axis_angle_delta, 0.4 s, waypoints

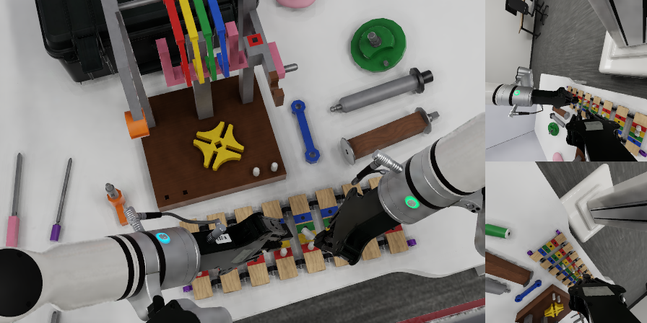R 248 -70 71, 0 48 -88, -80 53 29, 3. L 261 -10 102, 8 -75 -65, -19 63 -75, 18. Camera 110 69 822, 32 -9 -94, -27 -96 0

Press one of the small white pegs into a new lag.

right position: -0.1 0.6 0.0; rotation: 0.40 0.30 -0.86 2.3; gripper: 0.0
left position: 0.0 0.0 0.0; gripper: 1.6
